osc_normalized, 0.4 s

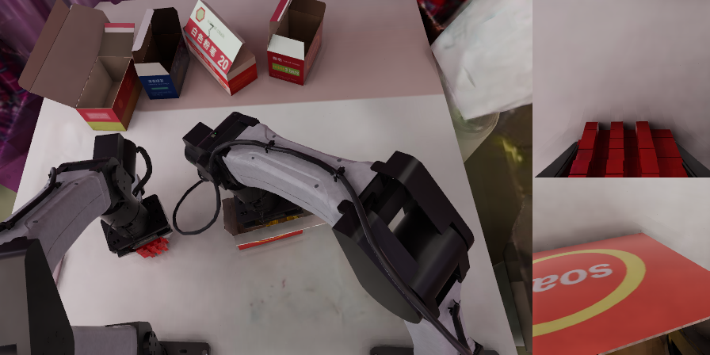R 247 15 55, 4 -28 -96, 18 -94 28, 55. L 210 257 13, -2 -1 -100, 47 -88 0, 51. Camera 2 -6 722, 42 7 -90, 3 -100 -6

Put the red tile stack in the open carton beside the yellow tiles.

[-0.007, 0.087, 0.343, 0.139, 0.026, 0.012, -0.10, -0.016, -0.006, 0.046, -0.003, 0.037, 0.000, 0.07]
